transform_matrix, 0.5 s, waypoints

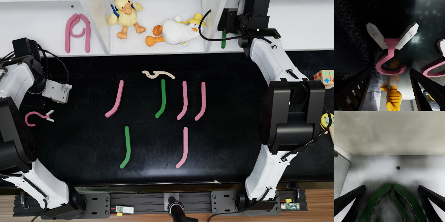R 574 -250 109, 74 0 -67, 0 -100 0, 92. L 349 394 15, 2 33 -94, -99 13 2, 67. Camera 67 -9 891, 24 -2 -97, -2 -100 1
right matrix: 0.674 0.000 0.739 0.574 -0.001 -1.000 0.001 -0.250 0.739 -0.001 -0.674 0.109; gripper: 0.092
left matrix: -0.128 -0.992 0.022 0.349 -0.934 0.128 0.334 0.394 -0.334 0.022 -0.942 0.015; gripper: 0.067

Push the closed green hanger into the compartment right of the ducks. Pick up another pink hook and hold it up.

right matrix: 0.677 0.000 0.736 0.574 -0.006 -1.000 0.005 -0.250 0.736 -0.008 -0.677 0.109; gripper: 0.071
left matrix: -0.129 -0.991 0.021 0.349 -0.934 0.128 0.334 0.394 -0.334 0.024 -0.942 0.015; gripper: 0.001
